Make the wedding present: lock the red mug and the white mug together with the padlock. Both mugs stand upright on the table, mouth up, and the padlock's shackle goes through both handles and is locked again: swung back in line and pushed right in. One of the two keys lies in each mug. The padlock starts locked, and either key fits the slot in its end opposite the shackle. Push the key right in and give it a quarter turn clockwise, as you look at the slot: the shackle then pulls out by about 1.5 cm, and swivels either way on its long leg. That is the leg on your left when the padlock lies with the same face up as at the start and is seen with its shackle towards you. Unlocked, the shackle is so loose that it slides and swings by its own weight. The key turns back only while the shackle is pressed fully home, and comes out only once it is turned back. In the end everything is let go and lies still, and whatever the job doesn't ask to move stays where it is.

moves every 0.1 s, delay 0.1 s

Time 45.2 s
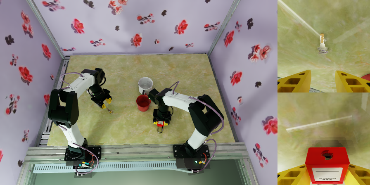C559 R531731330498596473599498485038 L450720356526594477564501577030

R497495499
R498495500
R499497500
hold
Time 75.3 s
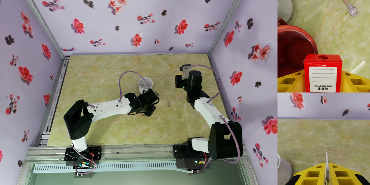C559 R557691392478543588598509520003 L512712352532586539577501436038

R495499499500497502500 L492434548552534490490
R476497493500486504500 L492432547555530493490
R456494487500475507500 L492430546557527495490
R436492479501463509500 L491429544559523498490
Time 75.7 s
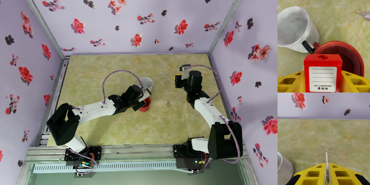C559 R555691392474543587597511524003 L502707364544569557554531421038

R424489473502455509500 L489428542561520500490
R416487469504450510500 L488429540561517503490
R415484468505449510500 L486429537561514505490
R419485472505451510500 L491434531555511507490
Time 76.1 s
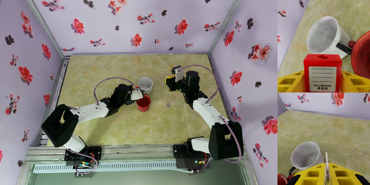C559 R537690385441539570580519557003 L493704376549547573533568434038

R424482477507454510500 L496444524549509509490
R437480483508462510500 L508455514537507506490
R447480487509469509500 L514464505526506504490
R463482492508478507500 L513464502519504498490
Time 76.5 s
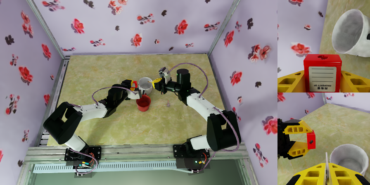C559 R517689377415533542551525582003 L490699383550529581515590458038

R474484497507484505500 L511462501515502495490
R483487500506489504500 L510462501513502492490
R487489501506492503500 L508463502512501491490
R488491501505493502500 L507463503512501491490
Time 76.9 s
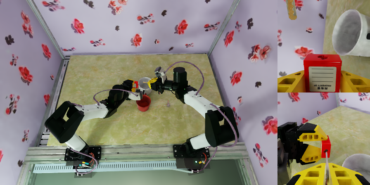C559 R512687376410529533540524588003 L492699383551528581509592462038

R489492501505493502500 L507464503511501490490
R489492501504494502500 L507464502511501490490
R489492501504494502500 L507465502511501490490
R491493501503495502500 L507467502510501491490
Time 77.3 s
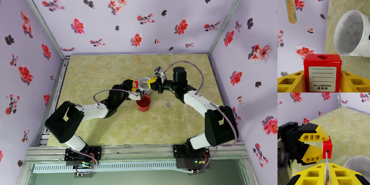C559 R511686376409528532538523589003 L492698383551526582510593464038

R495495501502497501500 L505471502508500492490
R498497501 L503476502507500494490
L502480502505500495490
L501484502504500496490
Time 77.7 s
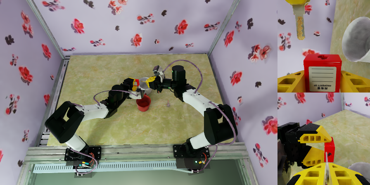C559 R509685376408526529535521591003 L493694383553520583514594469038

R500502500 L501488501503500497490
L500490501
L500493500
L500495500
